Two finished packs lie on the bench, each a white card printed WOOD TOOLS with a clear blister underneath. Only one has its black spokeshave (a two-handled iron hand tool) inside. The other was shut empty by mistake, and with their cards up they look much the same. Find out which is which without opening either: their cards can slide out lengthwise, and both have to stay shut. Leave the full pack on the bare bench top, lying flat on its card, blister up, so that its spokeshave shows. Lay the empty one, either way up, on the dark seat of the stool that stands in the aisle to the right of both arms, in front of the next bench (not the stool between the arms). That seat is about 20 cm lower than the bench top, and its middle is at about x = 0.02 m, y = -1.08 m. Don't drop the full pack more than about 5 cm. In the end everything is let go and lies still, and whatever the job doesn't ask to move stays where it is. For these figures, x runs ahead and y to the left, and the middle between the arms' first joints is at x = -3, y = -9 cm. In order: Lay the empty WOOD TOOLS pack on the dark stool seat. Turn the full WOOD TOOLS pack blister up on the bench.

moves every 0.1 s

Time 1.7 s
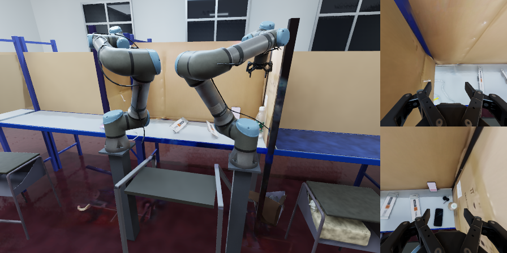C521 R609534551513588547597499475087 L391533603512587548598499479088

R491507501499500499500 L509509498498501499500
R481514502497499498500 L518517496497502498500
R464527503495499496490 L535532493494503496488
R455535504494498495490 L544541491492503496488
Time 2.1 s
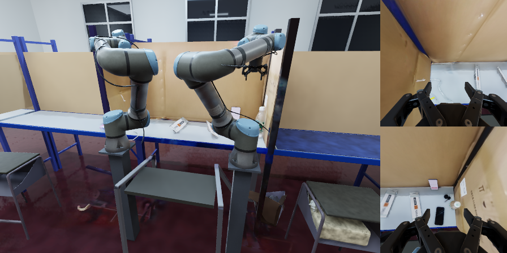C521 R601540551515589543597495476083 L399540601516589543597495476082

R446542505493498494482 L553549489490504495480
R445543505493498493492 L554551488489505495491
R442544506492498493485 L556552488489505494483
R442546506492498493492 L556552488490505494491
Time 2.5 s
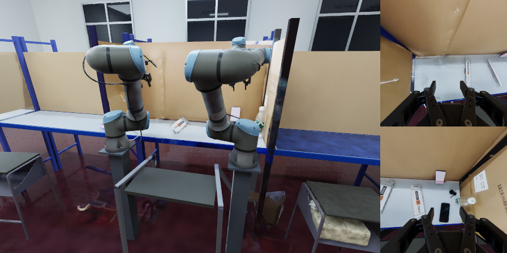C521 R581556553522591535597485480066 L419559597524592530595485472063

R442545506492498493484 L556552488490504494483
R443545505492498493492 L556552488490505494491
R443545506492498493485 L557552488489505494483
R442546506492498494492 L556552488489505494491
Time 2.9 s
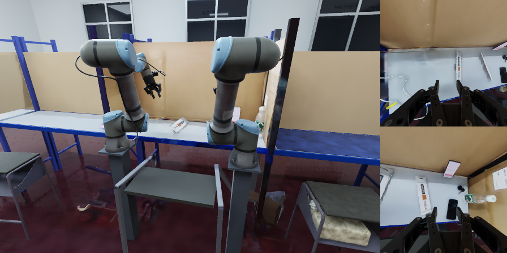C521 R560572555529592526595475484051 L439578593532593516591474469045

R442546506492498493485 L552556489487506493486
R443546505492498493492 L547559489485507492495
R448549506490498491489 L537561491483508490495
R453554505488497489500 L530559492482508490500
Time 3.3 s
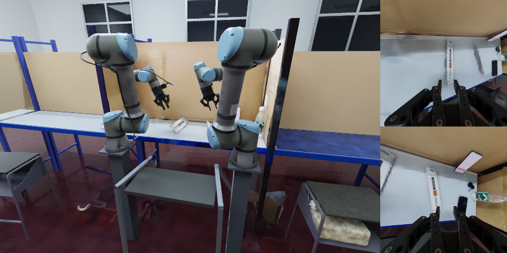C521 R540590557537591516593464491038 L455599589543590495585458468036

R463556504486497488500 L520547495485507491500
R470554503486496487500 L514534496489505494500
R481542502488497490500 L507515499495503497500
R486531502491498492500 L502506500
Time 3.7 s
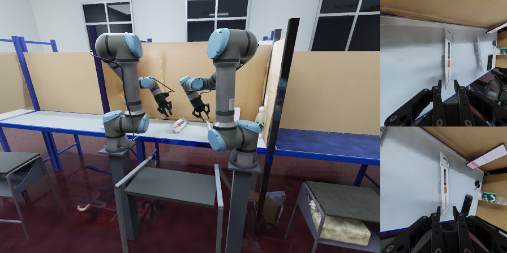C521 R529608558550587503587450502035 L460610588548586481580449469036

R494514501496499497500
R497506501
hold
hold
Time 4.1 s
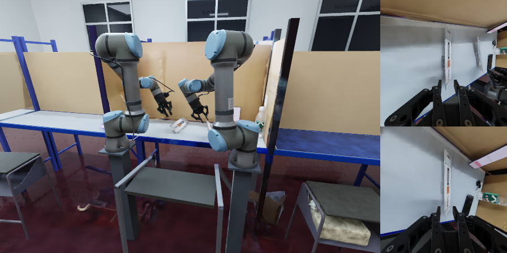C521 R528610558551586502586449504035 L460610588548586481580448469036

hold
R502505500500501496500 L503506499499499496500
R504511501501501492500 L505512497497499493500
R508520501501501486500 L509522495495499487500
R510524501501501483500 L511527494494500484500
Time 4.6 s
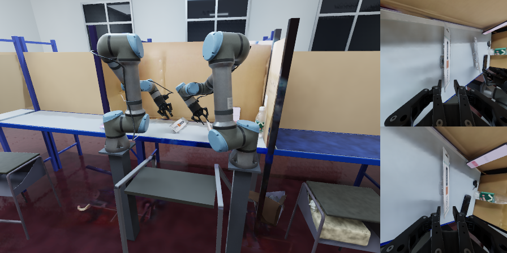C521 R530615558561579502579439502035 L462615587557579478574439471036

R514528500500501483500 L514531493494500484500
R515527501500501484500 L515531492494500486500
R517524501500500491500 L516526492496500492500
R516520500500500496500 L515520493498500496500
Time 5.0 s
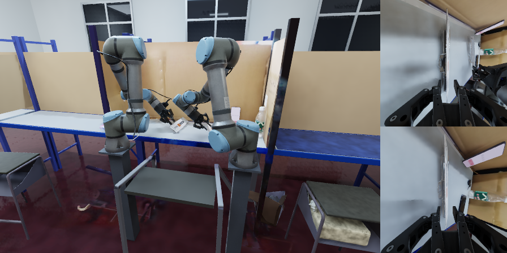C521 R536624558573568501568427501035 L468625584568568474564427476036

R515514500 L514514494
R512512500 L512512494
R507507500500500499464 L507507496500500500464
R503504500500500499464 L503503498500500500464
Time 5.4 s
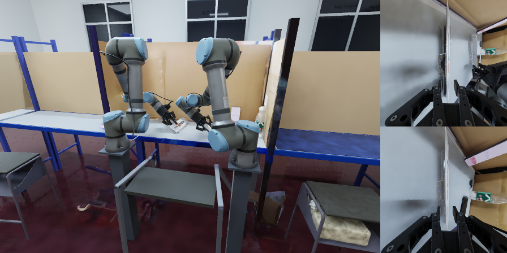C521 R540628558573568501568427501027 L471629583568568474564427475028

R501501500500500500465 L500501499500500500465
R500500501500500500481 L500501499500500500480
L500501499500500500494
hold
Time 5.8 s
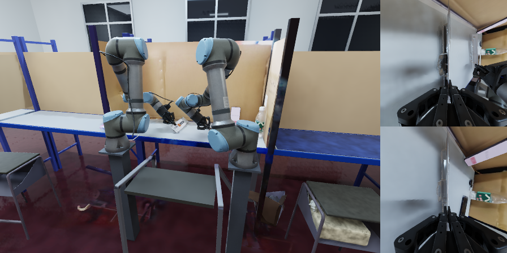C521 R540628559573568501568427501003 L471629583568568474563427475004

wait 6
R498497499 L498497500
R496493499 L496493501
R492486499 L492486503
R489480500 L490480506
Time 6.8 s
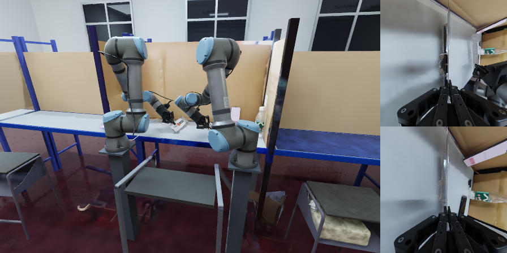C521 R538625558574568501568426501003 L469626583568568473564427476004

R487477500 L489477506
R488477500 L489477506
R491483500 L492483505
R494488500 L494488504
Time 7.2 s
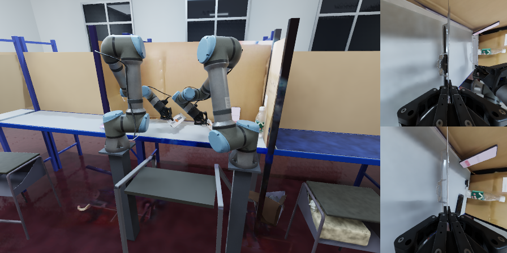C521 R534618558574568501568426501003 L466619584568568473564427476004

R497495500 L497495502
R499497500 L498497502
L500499502
hold
hold
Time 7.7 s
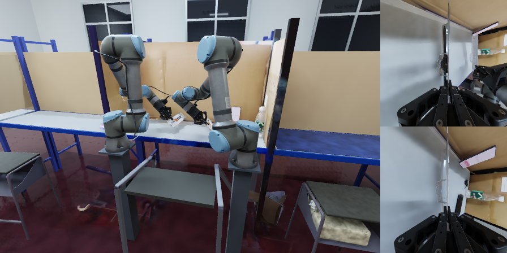C521 R534617558574568501568426501003 L465618585568568474564427476004

hold
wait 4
R503492492501505501497 L498499499502500504497
R506484483502509503497 L497498498503500509497
R511470468504518505497 L494496495506500517497
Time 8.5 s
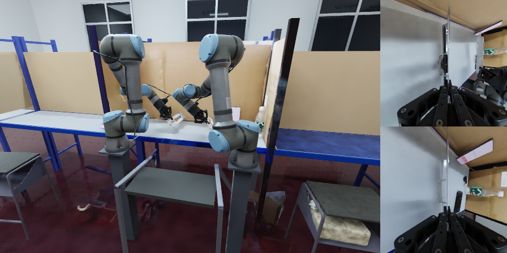C521 R535613554572569497569428494003 L465618585563574476569432474004

R513462460506523507497 L492495493508500521497
R516455452507528508497 L490493494511500525497
R516453450507529508497 L490493493511500527497
R517453448507529508497 L490493493511500528497
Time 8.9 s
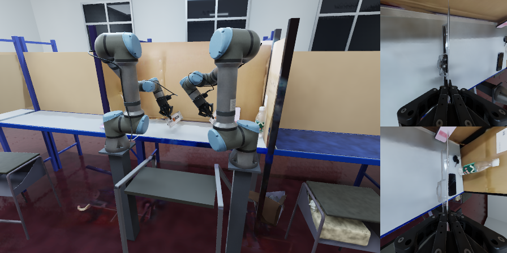C521 R540597537561577480569437465003 L461615582537592486586461467004

R516452449507529508497 L490493494511500528497
R517453449507529508497 L489496494511500527497
R516452449507530508497 L489497494511500528497
R516452449507530508497 L489500494511500528497
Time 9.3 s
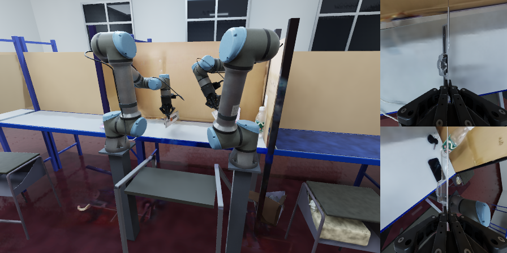C521 R546580518542585468556448436003 L458614580503600500593497464004

R516452450507529508497 L489502494510500528497
R516452451507529508497 L489506493510500527497
R516452451507529508497 L488507493510500527497
R520454451506529508497 L489510493511500528497
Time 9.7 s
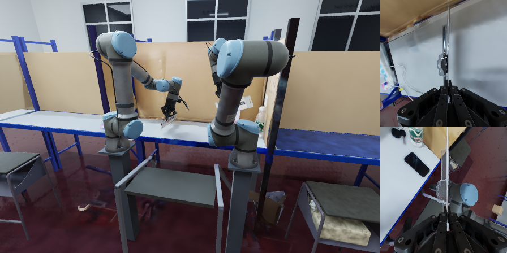C521 R552563500520591464533459415003 L454616577469594513588534466004

R523457452506529507497 L489512493511500528497
R534467457504527505497 L489514493511500528497
R541475461503525504497 L488514493511500528497
R549486468500521502497 L489514494510500527497
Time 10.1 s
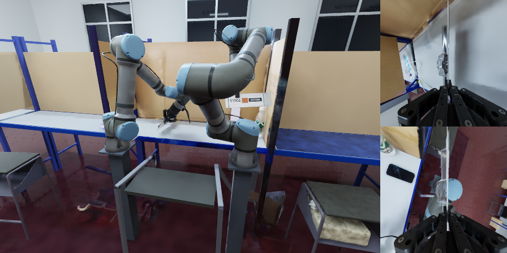C521 R565551485502593464505464407003 L450621575438575524570566473004

R550492472500519501497 L490514494510500526497
R551497475499517500497 L493518496507500520497
R551499473499518500497 L496523497506500514497
R548500470500517500497 L498523499503500508497
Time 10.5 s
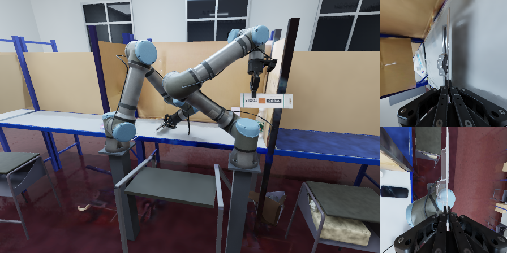C521 R583550475494593464483464408003 L447628573423556530552583480004

R547501467501518500497 L499519499502500505497
R545504463503516499497 L499510500500500502514
R545508461505515498497 L499505500500500501511
R544515457509511497497 L506501498500500500511
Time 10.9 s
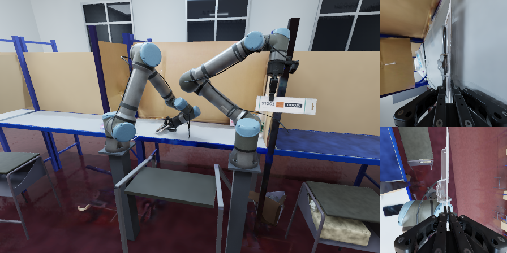C521 R600552462489595471465469412003 L448632573421553531550585481014

R544519455511509495497 L512500495
R547527459513506495497 L517500493
R550533465514504494497 L517500492
R554543478515501495497 L518493492500501501506
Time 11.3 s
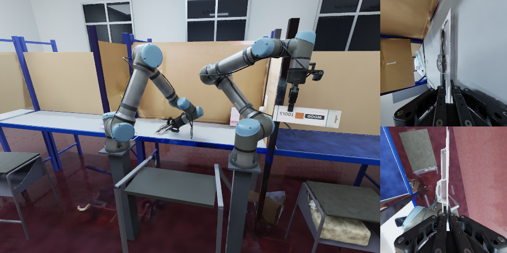C521 R618562448494599487456486411003 L453631571421553531550585481015

R555548487515499495497 L520484492500501501506
R556552496515497495497 L515465494499500498529
R555553498516496494497 L511450496498500495524
R555553499516496494497 L503444498496500490540
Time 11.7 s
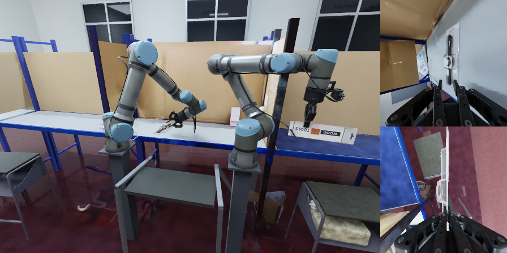C521 R638580445501600506459506409003 L459618569423557530553582480039

R555553499516496495497 L500449500495500486540
R556553498515496495497 L496462501495500487540
R556553498515496495497 L497472501496500490531
R556553499515496494497 L497488500498500496519
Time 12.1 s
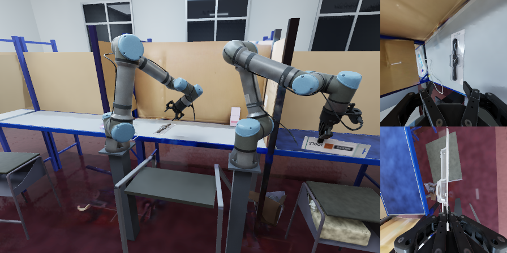C521 R659599444508596525464526410003 L458605569433569527564572475084

R555553499515496495497 L498495500499500498508
R555553499515496494497
R556552498515496495497
R556552498516496494497
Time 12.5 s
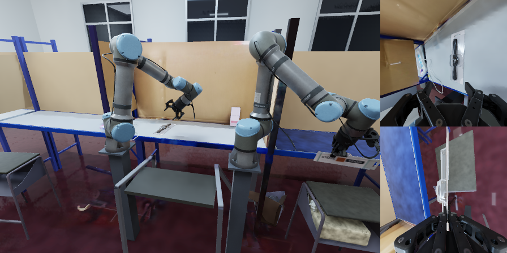C521 R679618444513589544471546416003 L458604569433570527565572475087

R556552498516496495497
R552549499514497495497
R549546499513497495497
R537535499510498496497
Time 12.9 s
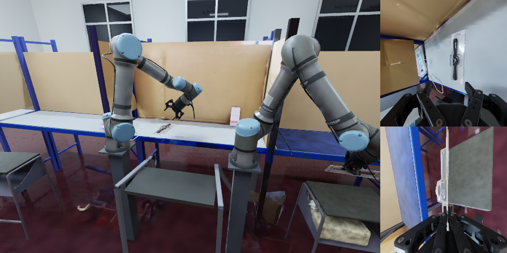C521 R697636443516579559478561424003 L458604569433570527565572475087

R527526499508498497497
R513512500503499499497
R505506500
hold
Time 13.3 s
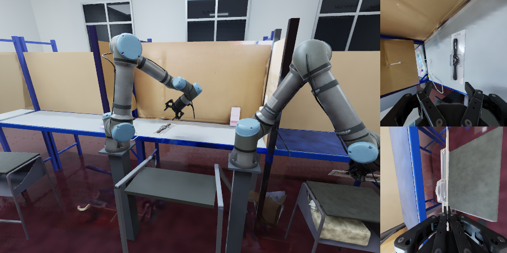C521 R702640443517576563480565427003 L458604569433570527565572475087

hold
hold
R502511501503500499497
R505522502506500498497
R509543504512499497497
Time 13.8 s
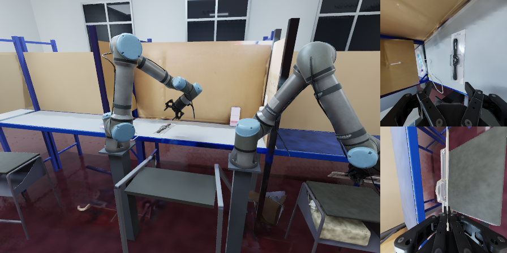C521 R703645444518572567481569430003 L458604569433570527565572475087

R512554504515499496497
R513563505518499496497
R513562505518500495497
R509552504512500497497
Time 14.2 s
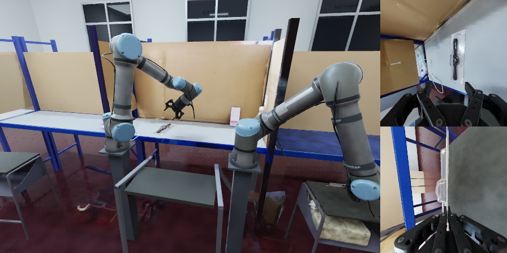C521 R708667445521556580486583446003 L458604569433570527565572475087

R505542502507500498497
R502528500
R501522500
R500511500500500500514
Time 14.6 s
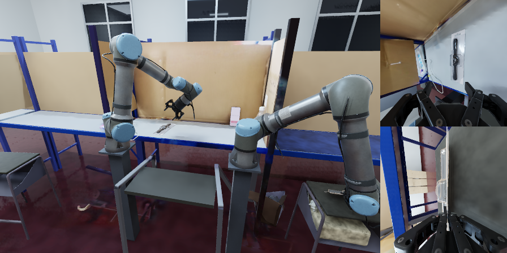C521 R708677446521553582487585449003 L458604569433570527565572475087

R500505500500500500511
R500501500500500500511
hold
hold
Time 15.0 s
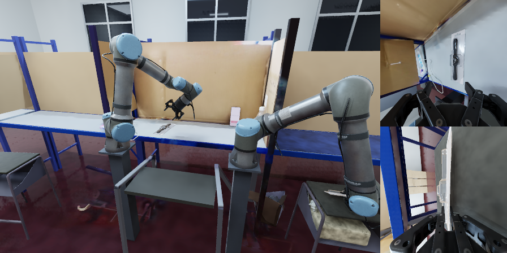C521 R708678446521553582487585449014 L458604569433570527565572475087

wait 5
R499500493
R497500487
R495500481
R495500481
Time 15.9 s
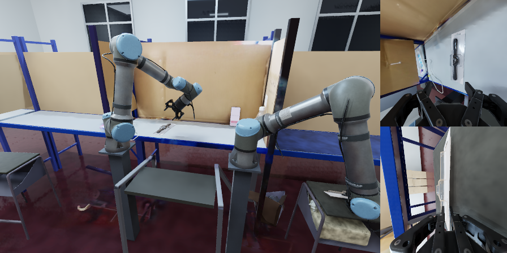C521 R707678441521553582487585449014 L458604569433570527565572475087

R495492480500500500506
R495485480500500500506
R495464483498500501530
R497450487495500501524
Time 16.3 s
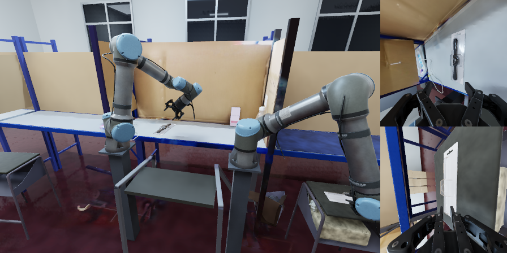C521 R706670435521554582486584448027 L458604569433570527565572475087

R499443495489500502540
R500448500485500503540
R501461503486500504540
R501471503489500503536
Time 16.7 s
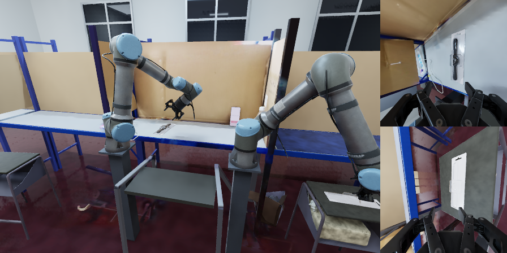C521 R706653434518567572483574435071 L458604569433570527565572475087

R500486502495500501523
R500493501498500500510
hold
hold
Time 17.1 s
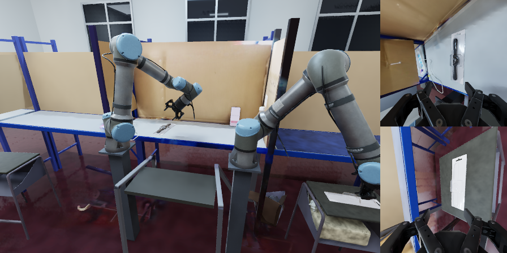C521 R706651434518569570483572433088 L458604569433570527565572475087

hold
hold
hold
hold
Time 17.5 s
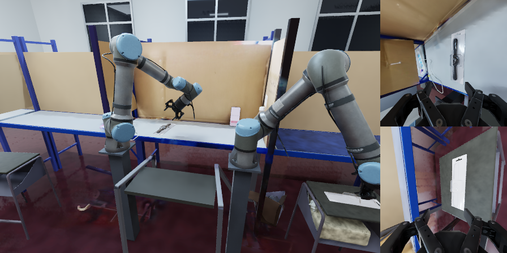C521 R706651434518569570483572433088 L458604569433570527565572475087

hold
hold
hold
hold
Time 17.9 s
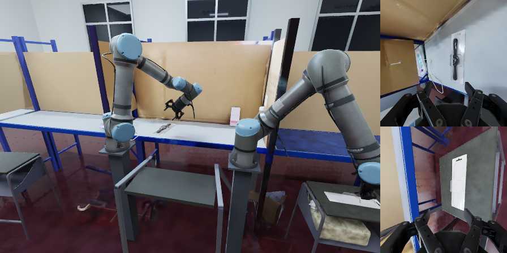C521 R706651434518569570483572433088 L458604569433570527565572475087

hold
hold
hold
hold
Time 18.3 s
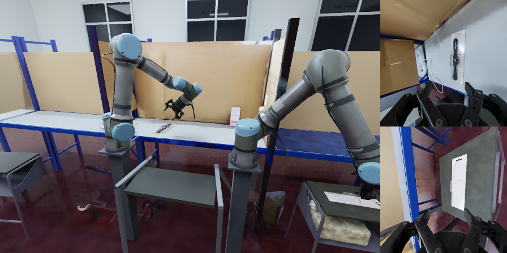C521 R706651434518569570483572433088 L458604569433570527565572475087

done
